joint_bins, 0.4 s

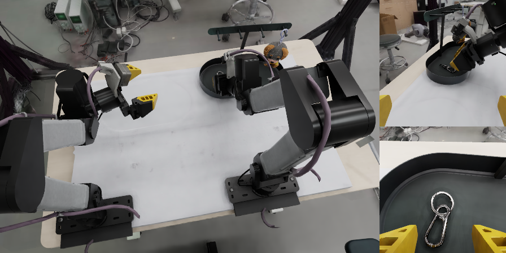R joints 2 86 23 26 -1 -1, 356 -209 45, 79 6 -61, 7 -100 -1, 46. L joints -7 82 21 49 60 10, 290 49 158, 38 -92 -12, -92 -39 2, 93. Camera -124 -2 696, 44 -8 -89, -17 -99 0

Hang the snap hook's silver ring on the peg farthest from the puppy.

128 132 131 127 128 127 127 128 128 128 128 128 128 255
